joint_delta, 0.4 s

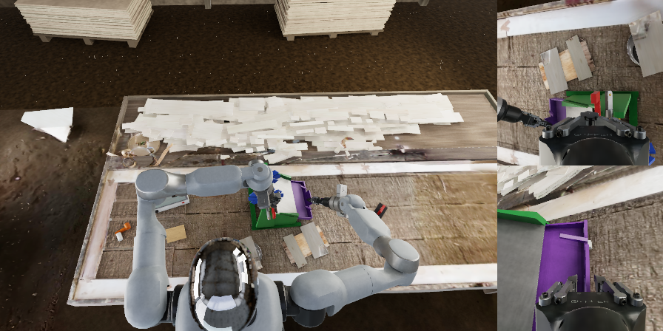R joints -11 21 -57 74 100 -30 -14, 542 -408 61, 48 39 -78, 5 -91 -42, 27. L joints -28 -81 64 -90 -3 -6 69, 403 -188 285, 3 -31 -95, -1 95 -31, 0. Camera -109 -34 1412, 54 -3 -84, -4 -100 2

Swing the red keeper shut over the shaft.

R538501444500517511497501 L483471523514476505497500
